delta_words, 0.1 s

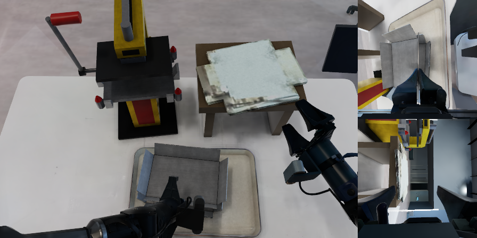R 241 604 334, -43 1 90, 1 -100 1, 99. L -17 775 186, 32 86 39, -11 44 -89, 2. Camera 878, -3 87 49, 100 3 0

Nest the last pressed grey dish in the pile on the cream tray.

R right 0 L left 3 down 27 near 3 tipnear 1 tipleft 1 close 2
